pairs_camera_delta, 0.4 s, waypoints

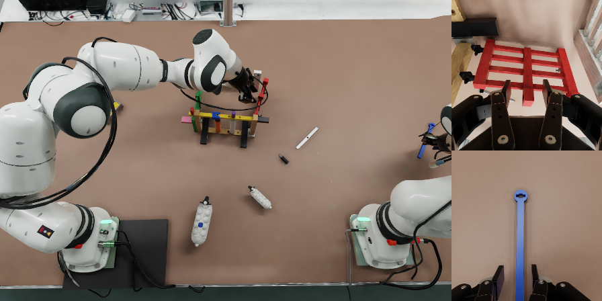R 819 -22 1076, 18 4 98, 86 49 -18, 38. L 112 -218 1071, 52 34 78, 12 -94 33, 46. Camera 1055, 0 -34 -94

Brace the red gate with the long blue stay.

R: position x=+0 y=+0 z=+0 | L: position x=+15 y=-1 z=+2 rotation rx=+0.0 ry=+1.7 rz=+10.8 grip=+1
